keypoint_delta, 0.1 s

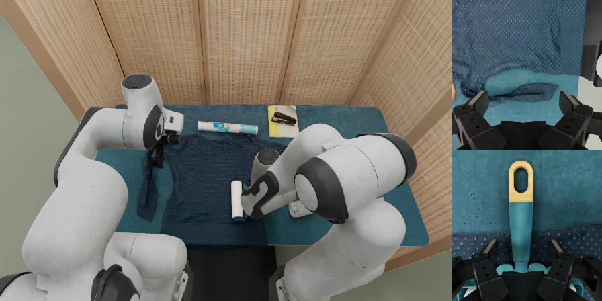R 133 1064 450, 0 100 -1, 0 -1 -100, 64. L -207 785 493, 0 100 1, -5 1 -100, 85. Camera 1100, 0 84 54, 100 0 0

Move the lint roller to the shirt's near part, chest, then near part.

R500510500500498488500500517
